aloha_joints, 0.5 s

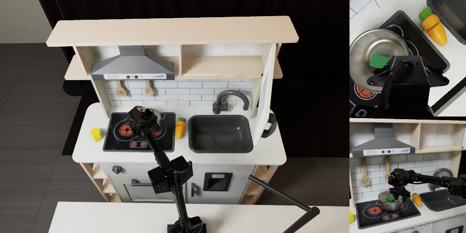R joints 26 12 -3 -24 72 76, 362 107 60, 32 -28 -91, -69 -72 -2, 29. Camera -199 8 831, 62 2 -79, -1 -100 -4
[0.454, 0.209, -0.052, -0.422, 1.263, 1.325, 0.58]

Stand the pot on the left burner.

[0.454, 0.225, -0.028, -0.437, 1.251, 1.358, 0.60]
